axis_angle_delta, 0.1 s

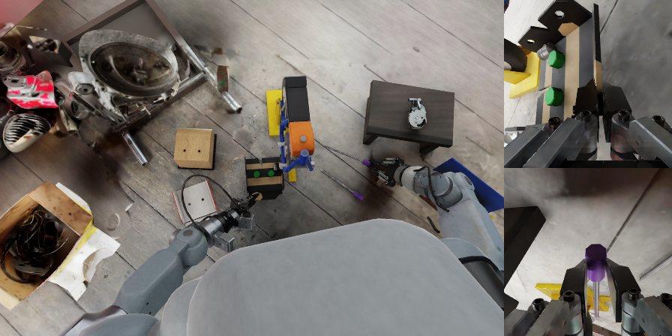R 304 -416 73, 53 32 -79, -78 56 -29, 17. L 283 -25 70, 42 -74 -53, -70 10 -71, 4. Camera 102 32 1203, 24 -5 -97, -22 -98 0

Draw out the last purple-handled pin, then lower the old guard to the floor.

right position: -0.8 -0.3 -0.9; rotation: 0.33 0.72 -0.61 7.3; gripper: 0.0
left position: -1.1 2.3 -0.6; rotation: -0.10 -0.05 0.99 1.8; gripper: 0.0
